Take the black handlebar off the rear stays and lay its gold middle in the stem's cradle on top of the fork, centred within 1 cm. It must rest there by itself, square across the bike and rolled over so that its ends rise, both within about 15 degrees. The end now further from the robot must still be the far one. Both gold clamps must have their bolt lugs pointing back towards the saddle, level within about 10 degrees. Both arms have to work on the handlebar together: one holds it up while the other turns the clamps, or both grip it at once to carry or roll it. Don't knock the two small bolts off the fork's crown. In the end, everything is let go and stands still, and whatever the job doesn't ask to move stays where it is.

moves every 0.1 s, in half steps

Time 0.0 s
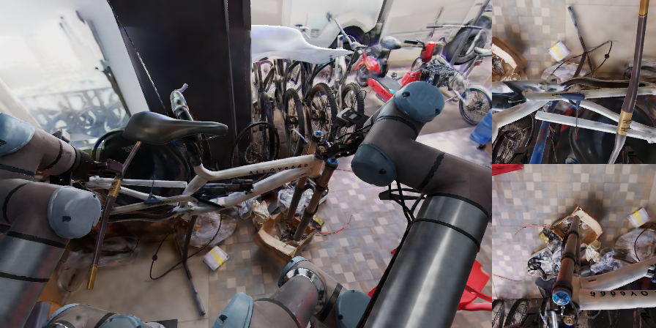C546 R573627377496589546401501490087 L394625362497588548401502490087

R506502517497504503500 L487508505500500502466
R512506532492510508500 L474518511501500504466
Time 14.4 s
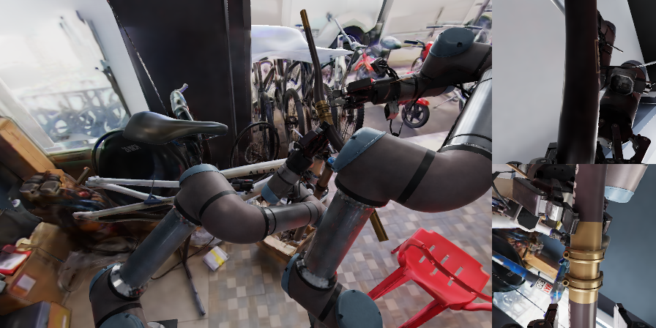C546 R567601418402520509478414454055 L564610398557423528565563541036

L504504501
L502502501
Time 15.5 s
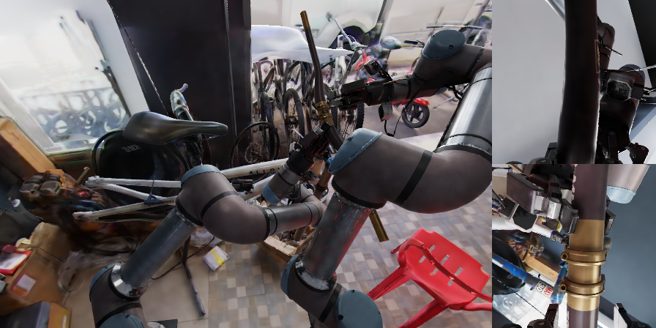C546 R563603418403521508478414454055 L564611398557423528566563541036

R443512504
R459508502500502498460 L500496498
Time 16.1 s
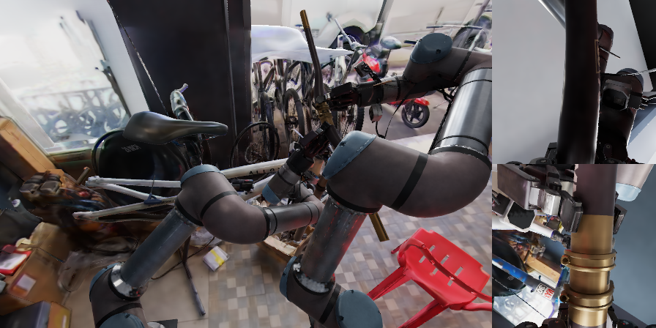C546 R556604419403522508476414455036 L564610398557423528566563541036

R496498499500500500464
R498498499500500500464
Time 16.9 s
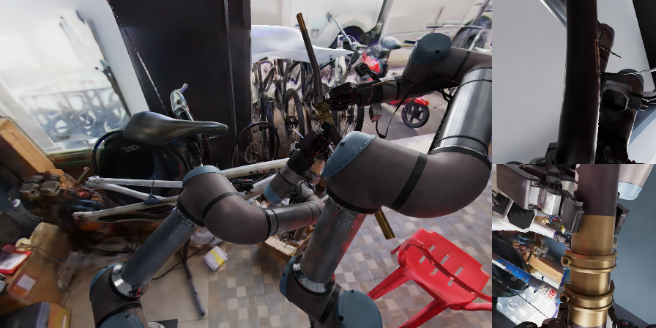C546 R556605420403525509474414456036 L565611398555422528568562540036

R538546530489506482490 L531536527489508482490
R541550533488506478490 L536540530488508478490
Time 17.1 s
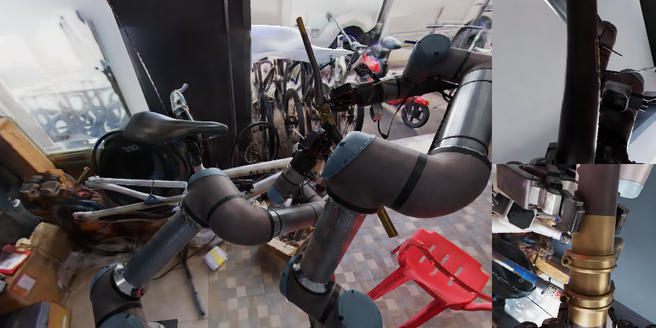C546 R558608421405528509470414458036 L567612400553420529570560538036

R541552533488506478490 L535542533488508478490
R541552533488506478490 L534542531489506480490
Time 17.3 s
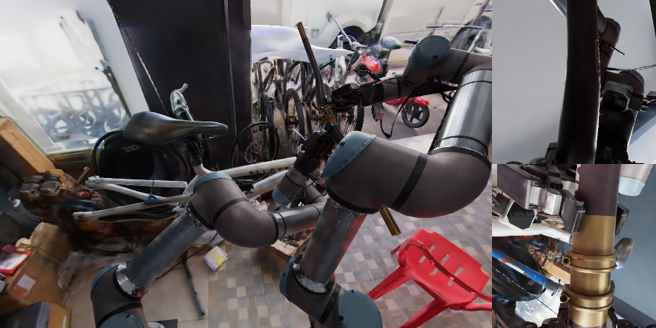C546 R561611423406533510466415460036 L569614402550418529574557535036

R536546528489506482490 L529538528490506484490
R530538523492504485490 L524534523490504486490
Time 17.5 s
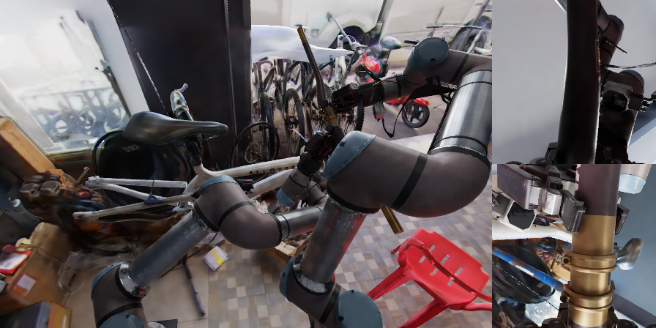C546 R563613425408537510462416463036 L571616403547417530577555533036

R523528517494504491490 L516526517494502491526
R515520511497502495490 L509520512495502495526
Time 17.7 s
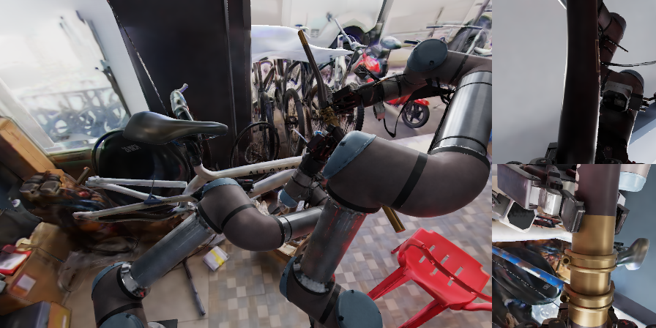C546 R564615426409539511460416464036 L572617404545416531578554532036

R510512506 L497528503497500497526
R507508504 L486536495498500499526
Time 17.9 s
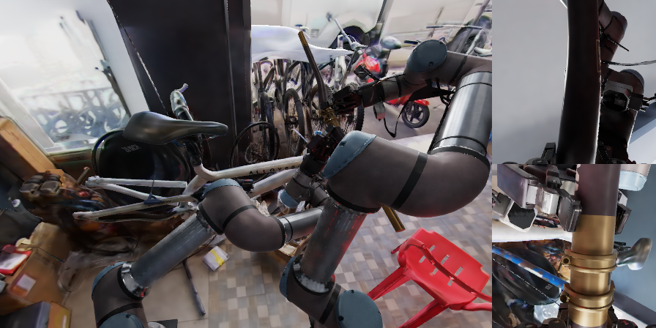C546 R564616427409540511459416464036 L572618404544416532579553531048

R512516507497502495490 L463552482498500500520
R518524514494502491490 L439568472498500500505
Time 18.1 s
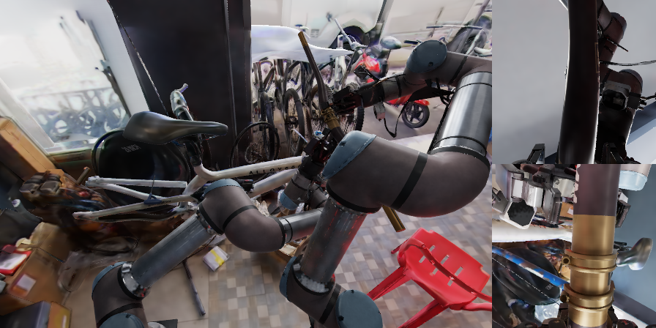C546 R564616427409540511458416464036 L571620404544416532579553531061

R533548527490504484490 L413562464496498499500
R546570538486506475490 L391550459495496497500
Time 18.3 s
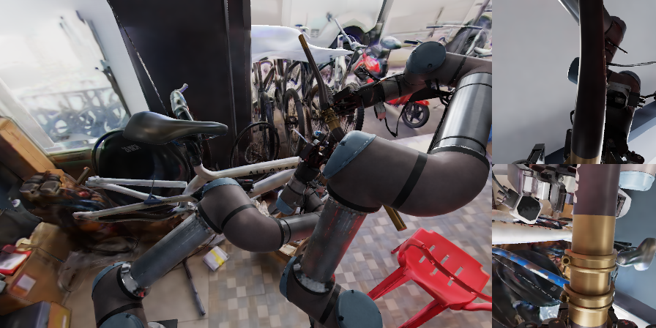C546 R566618428411544511455417467036 L566625401544416533579553531061

R557594548484508469490 L384534463495496497500
R567612554481508464490 L384518465495496497500
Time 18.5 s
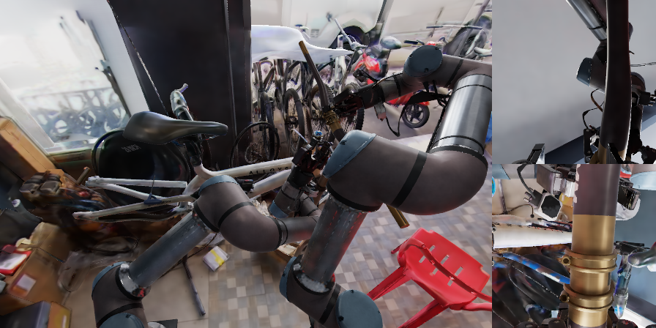C546 R569623431414549510450419470036 L560627399543416534579553531061

R569626555480508462490 L401506473496496499500
R567636554480506462490 L419500479
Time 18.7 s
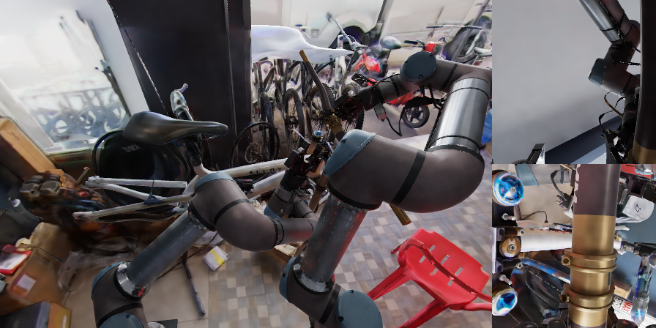C546 R572629433417555510445421473036 L555628397543416534579553531061

R559636547484504467490 L443498487
R551634539487504470490 L466498494
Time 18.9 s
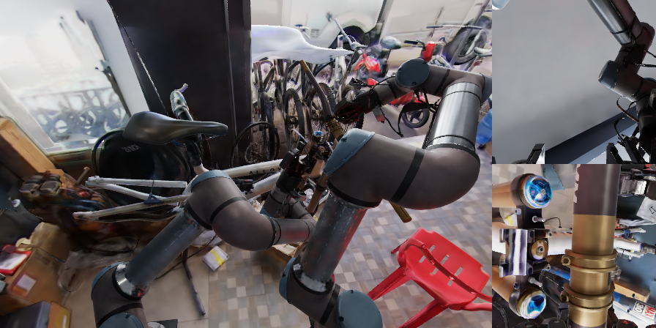C546 R577639437423563508437426477036 L550627396543417535579553531061

R538620530490502478490 L479500499
R528606520492502485490 L488502501
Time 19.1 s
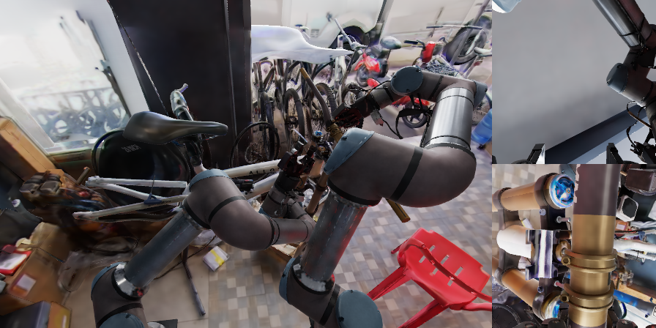C546 R580646439426567507433429479036 L548627395542417535579553531061

R517584512496502491490 L492502502
R510568508497500495490 L494502501
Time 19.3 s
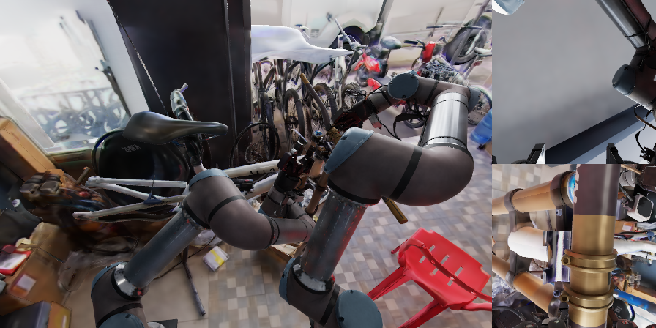C546 R581652440428569507431430480036 L548627395542417536578553531061

R507546504 L497502503
R505530503
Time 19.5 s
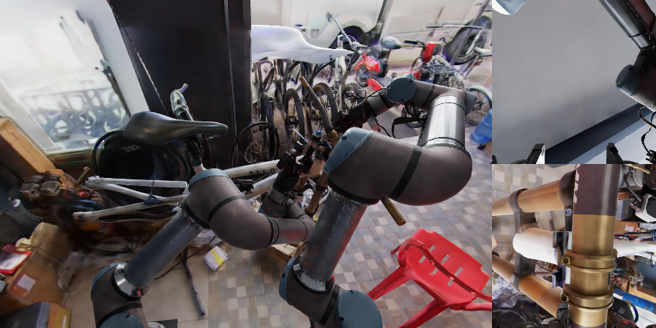C546 R581655440428569507431430481036 L548627395542417536578554531061

R502518501
R502510501
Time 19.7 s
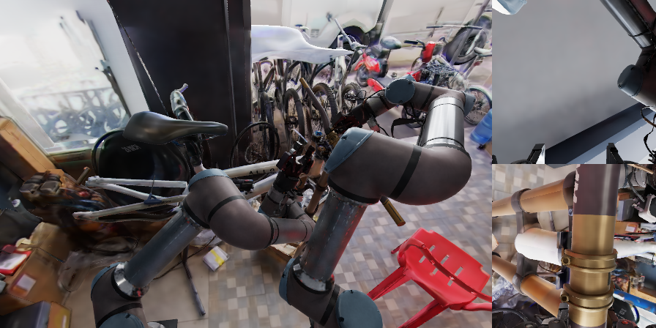C546 R581656440428570506431431481036 L547627396542417536578553531061

R502506500
R502504500
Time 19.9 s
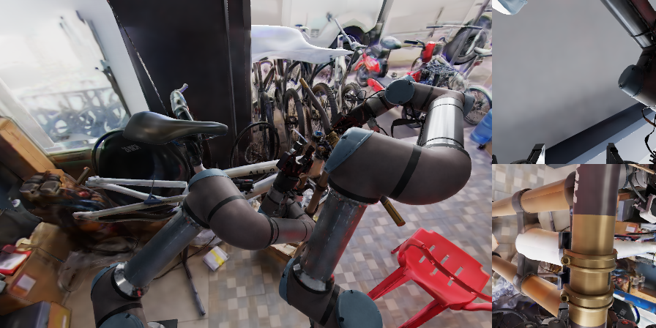C546 R581656440428570506431431481036 L547627396542417536578553531061

hold
hold
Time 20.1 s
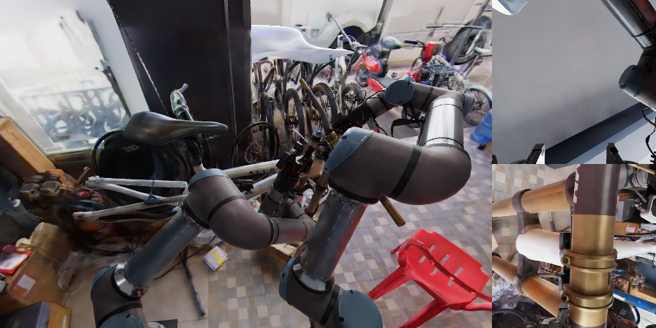C546 R581656440428570506431430481036 L547627396542417536578553531061

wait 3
R498504500504502499490
R499508502506502499490
R497512503509504496490
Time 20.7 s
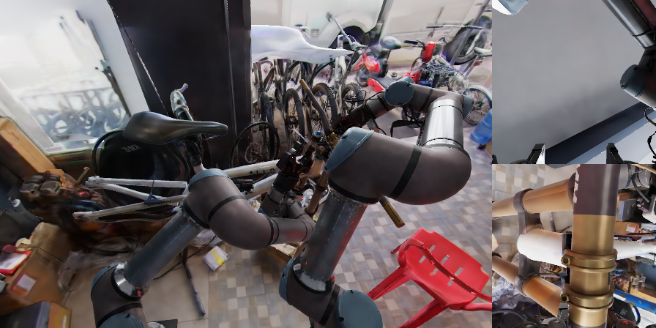C546 R581658440429570507431431480036 L548627396542417536578553531061

R497512503511504495490
R497514503509504496490
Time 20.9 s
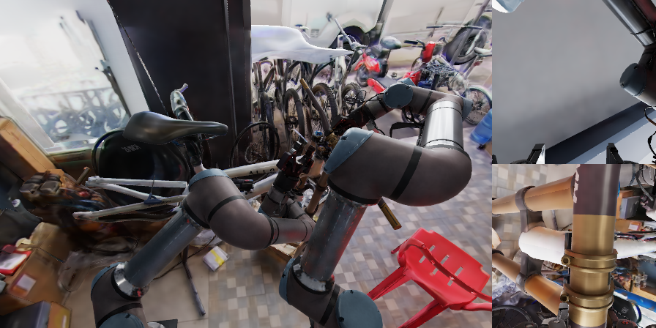C546 R581659441429570509430432480036 L548627396542417536578553531061

R499514502505502497490
R499510502
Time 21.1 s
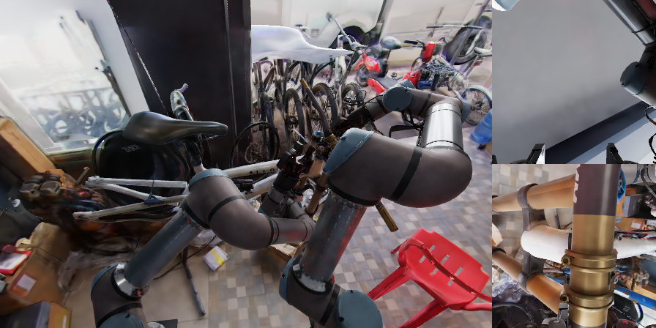C546 R581660441430571510429433479036 L548627396542417536578554531061

R498506500
hold
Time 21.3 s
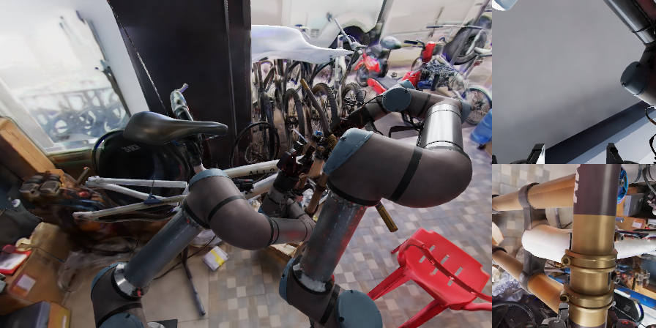C546 R581660441430571510429433479036 L548627396542417536578554531061

hold
hold
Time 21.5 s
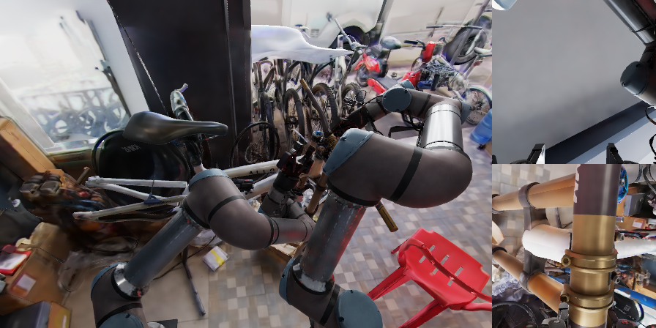C546 R581660441430571511429433479036 L548627396542417536578554531061

hold
R500500500
hold
R500500500500500500520
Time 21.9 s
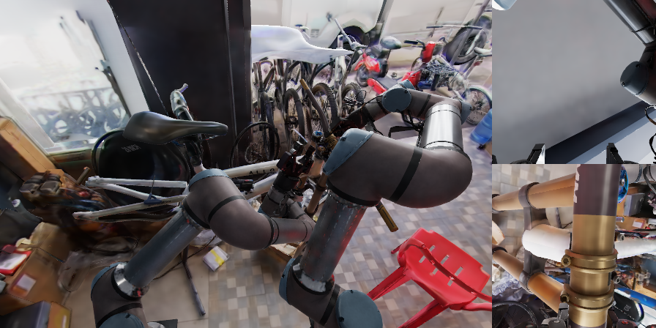C546 R581660441430571511429433479036 L548627396542417536578554531061

R500500500500500500520
R500498500500500500520
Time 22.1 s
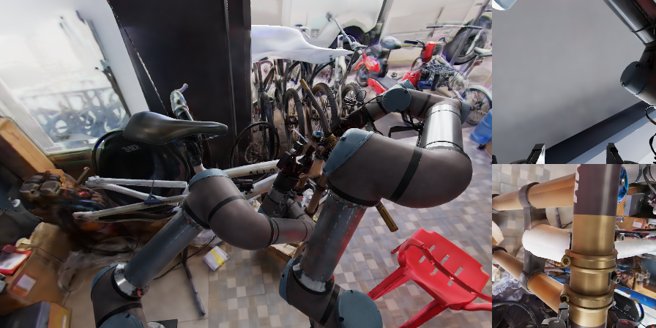C546 R581660441430571511429433479037 L548627396542417536578554531061

R502498500500500500520
R512486499500500500517
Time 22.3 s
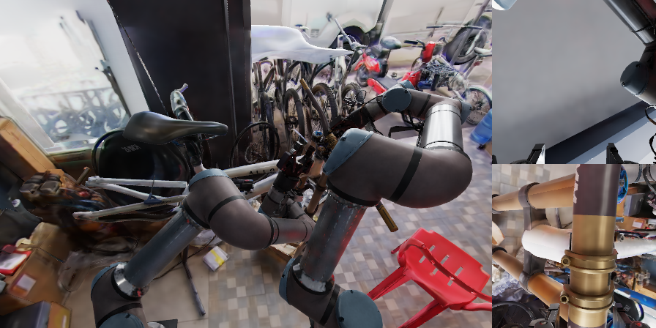C546 R581660441430571511429433479054 L548627396542417536578554531061

R524474498
R542442496
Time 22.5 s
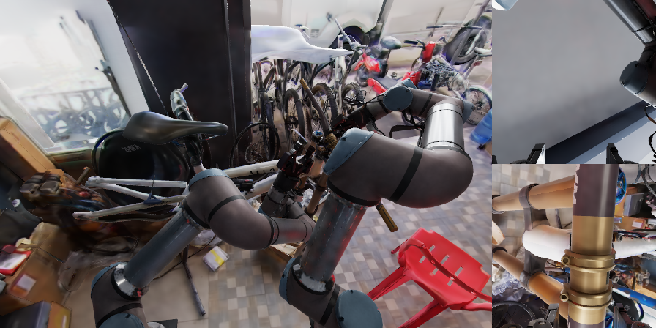C546 R582659441430571511429433479055 L548627396542417536578554531061

R558414492
R562384491
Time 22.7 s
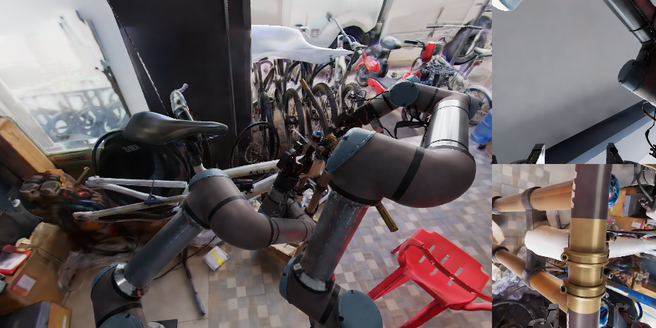C546 R586654440430571511429433479055 L548627396542417536578554531061

R562364491
R550362492
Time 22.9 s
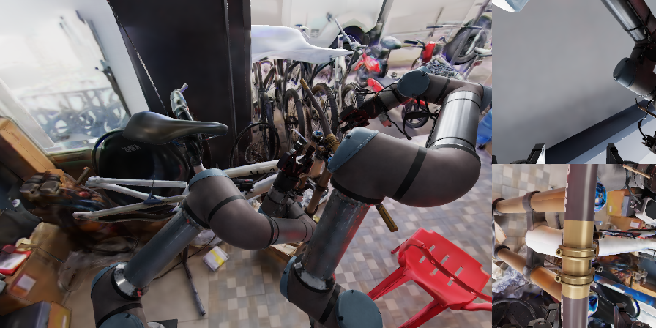C546 R589648440430571511429433479055 L548627396542417536578554531061

R537368493
R524392496
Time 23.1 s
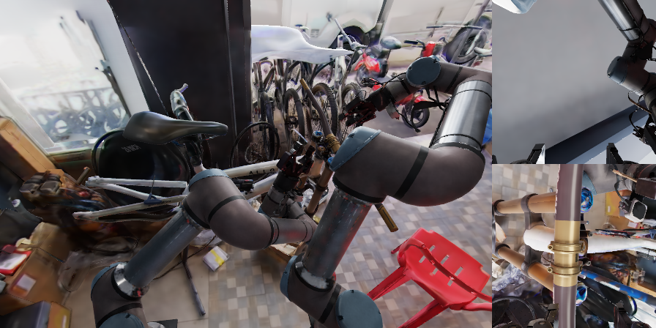C546 R592640439430571511429433479055 L548627396542417536578554531061

R514412497
R508442498
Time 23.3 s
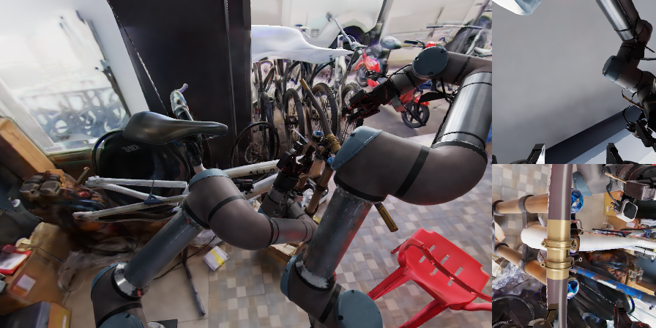C546 R593632439430571511429433479055 L548627396542417536578554531061

R504464499
R502480500
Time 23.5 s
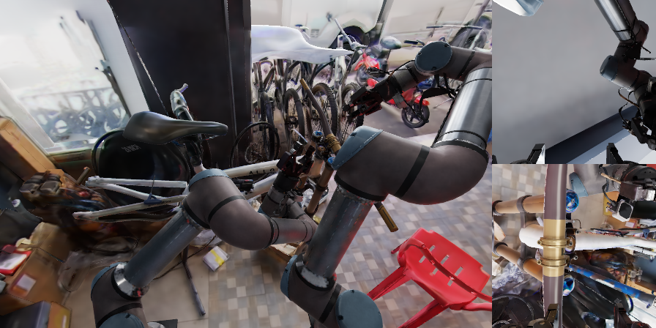C546 R593629439430571511429433479055 L548627396542417536578554531061

R502490500
hold
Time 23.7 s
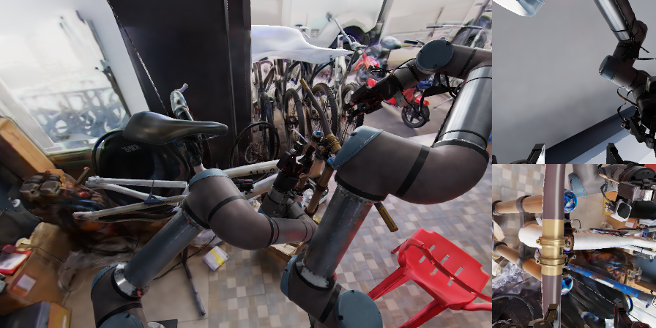C546 R593629439430571511429433479055 L548627396542417536578554531061

hold
hold
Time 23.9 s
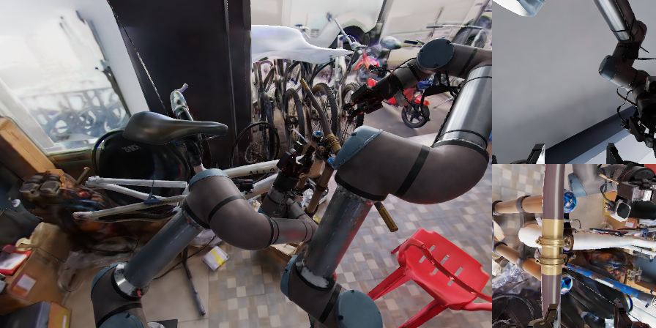C546 R594628439430571511429433479055 L548627396542417536578554531061

R500504500
R500504500
R500504500
hold
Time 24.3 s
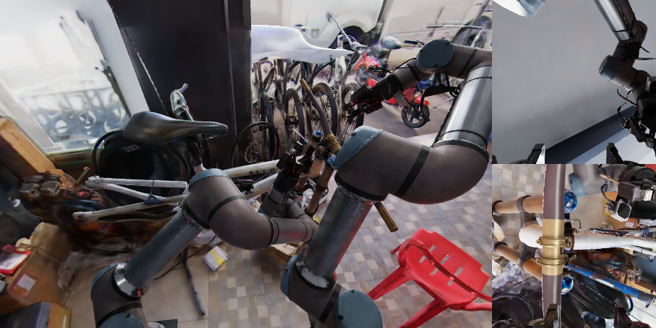C546 R594629439430571511429433479055 L548627396542417536578554531061

hold
hold
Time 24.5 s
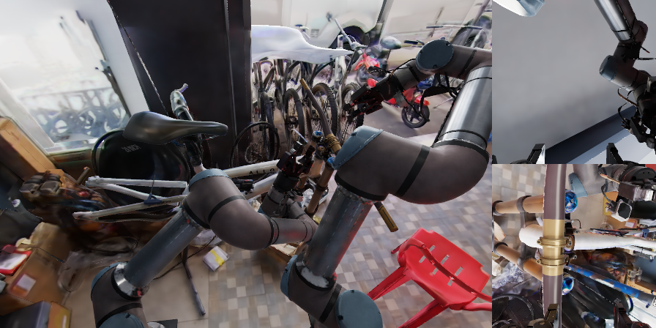C546 R594629439430571511429433479055 L548627396542417536578554531061

hold
hold
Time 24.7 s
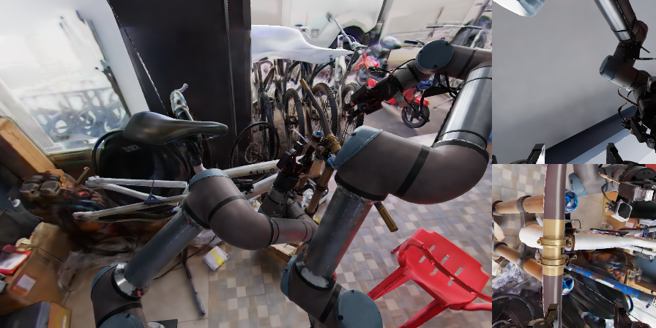C546 R594629439430571511429433479055 L548627396542417536578554531061

hold
hold
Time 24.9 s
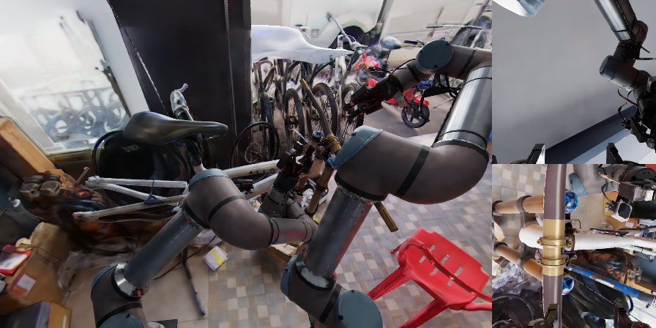C546 R594629439430571511429433479055 L548627396542417536578554531061

hold
hold
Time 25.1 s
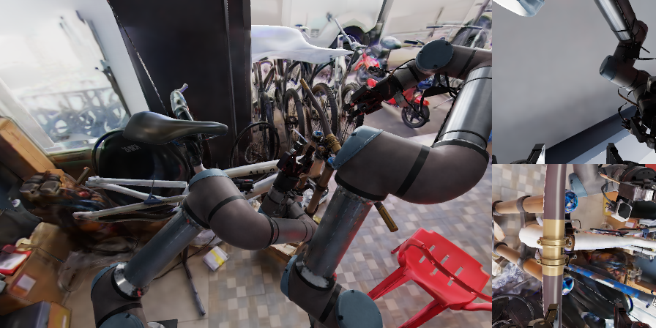C546 R594629439430571511429433479055 L548627396542417536578554531061

hold
hold
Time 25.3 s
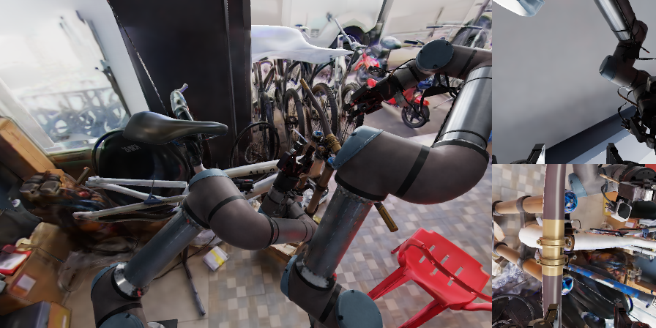C546 R594629439430571511429433479055 L548627396542417536578554531061

hold
hold
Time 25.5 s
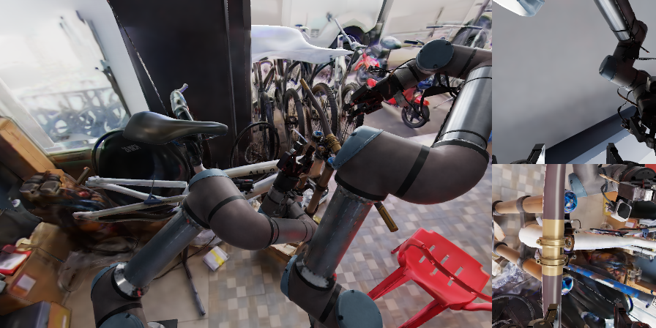C546 R594629439430571511429433479055 L548627396542417536578554531061

hold
hold
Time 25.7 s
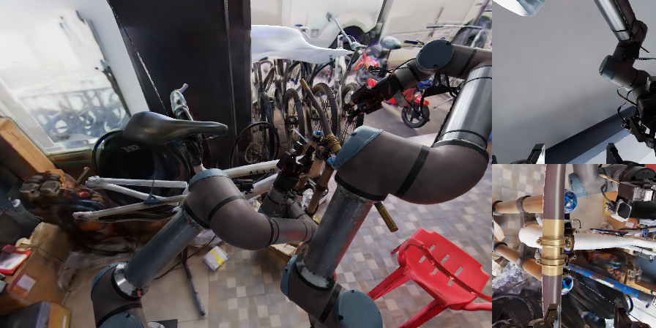C546 R594629439430571511429433479055 L548627396542417536578554531061

done
